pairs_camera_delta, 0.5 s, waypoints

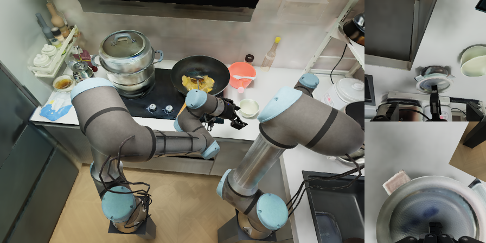R 538 -5 1159, -1 54 84, -94 29 -20, 1. L 279 -21 985, 76 21 61, -20 -82 53, 87. Camera 1031, 1 -55 -84

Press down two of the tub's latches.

R: position x=+3 y=+9 z=-17 rotation rx=-0.2 ry=-0.1 rz=+0.0 grip=+41 | L: position x=+0 y=+0 z=+0 rotation rx=-0.2 ry=-0.3 rz=-0.3 grip=+1
